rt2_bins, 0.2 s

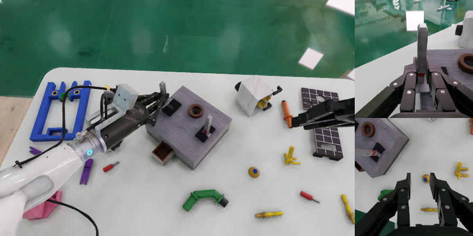R 463 -259 223, 26 36 -90, 0 -93 -37, 29. L 613 61 114, 73 -62 -28, -65 -76 0, 11. Camera 238 -3 651, 49 4 -87, 2 -100 -3

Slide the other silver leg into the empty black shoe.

0 128 128 128 128 128 128 173 125 125 128 128 128 128 255
